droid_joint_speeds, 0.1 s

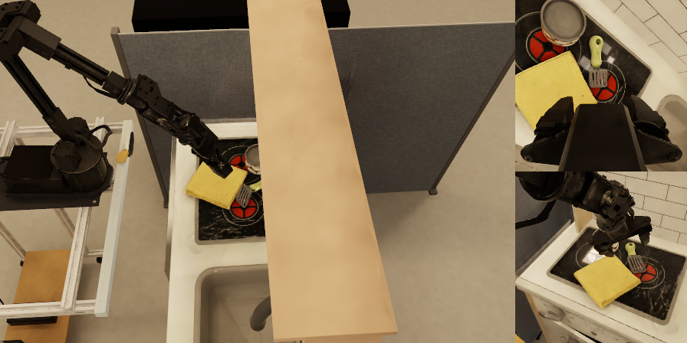R joints -6 -12 50 8 19 -54, 279 -22 119, 52 -3 -85, 55 -75 36, 56. Camera 357 -598 871, 0 60 -80, 100 0 0

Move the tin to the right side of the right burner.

[0.49, 0.49, 0.44, -0.54, -1.71, 1.44, 0.00]
